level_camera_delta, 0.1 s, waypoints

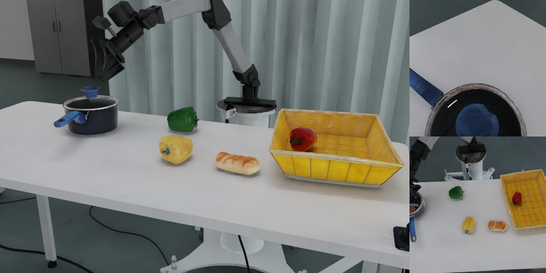R -328 278 1326, -70 59 -41, -51 -1 86, 74. Camera 441, 0 34 94, 100 0 0

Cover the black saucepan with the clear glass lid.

R490515498500500499500
